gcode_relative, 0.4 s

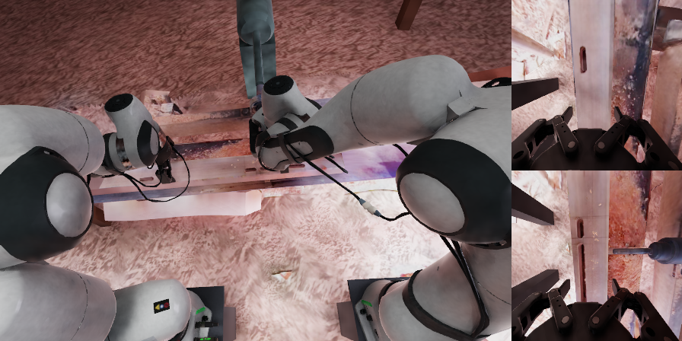R 457 -40 85, 0 -2 -100, 100 0 0, 89. L 452 336 81, 0 -2 -100, 100 0 0, 90. Camera 3 -1 910, 45 6 -89, -4 -100 -9

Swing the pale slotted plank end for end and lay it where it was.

T1 G91 G1 X0.1 Y-0.3 Z-5.8
T2 G91 G1 X0.0 Y-0.2 Z-6.0
